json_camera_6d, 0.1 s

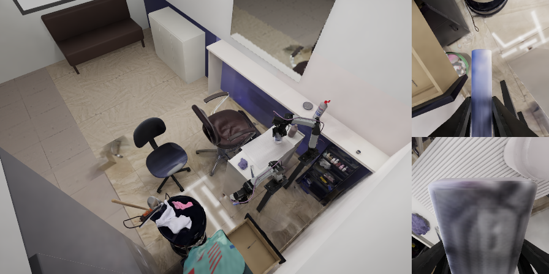R 646 -8 2028, -11 62 77, 99 6 9, 66. L 277 523 1801, -15 68 72, -13 -74 66, 21. Camera 2139, 0 -57 -82
{"right": {"position": [0.646, -0.008, 2.028], "rotation": [-0.013, -0.780, 0.626, 0.994, 0.058, 0.093], "gripper": 0.066}, "left": {"position": [0.277, 0.523, 1.801], "rotation": [-0.980, -0.002, -0.198, -0.132, -0.738, 0.662], "gripper": 0.021}}

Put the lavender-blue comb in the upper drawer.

{"right": {"position": [0.599, 0.039, 2.062], "rotation": [-0.076, -0.809, 0.582, 0.996, -0.029, 0.089], "gripper": 0.025}, "left": {"position": [0.268, 0.598, 1.759], "rotation": [-0.940, 0.046, -0.338, -0.262, -0.732, 0.629], "gripper": 0.000}}
